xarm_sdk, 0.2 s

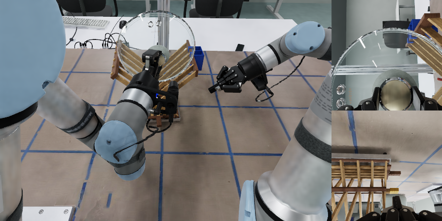R 471 -180 163, -16 82 -55, -98 -19 1, 0. L 432 10 302, 97 -24 -1, 0 1 -100, 48. Camera -88 -10 630, 70 -1 -72, 0 -100 1
right.set_servo_cartesian([471.1, -180.0, 163.0, 179.3, 56.8, -79.8])
right.set_gripper_position(4)
left.set_servo_cartesian([431.6, 9.8, 301.7, -90.3, 0.5, -103.9])
left.set_gripper_position(460)

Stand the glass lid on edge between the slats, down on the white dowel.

right.set_servo_cartesian([471.0, -180.0, 162.9, 179.5, 56.8, -79.7])
right.set_gripper_position(0)
left.set_servo_cartesian([431.8, 9.7, 299.2, -90.2, 0.4, -104.0])
left.set_gripper_position(74)
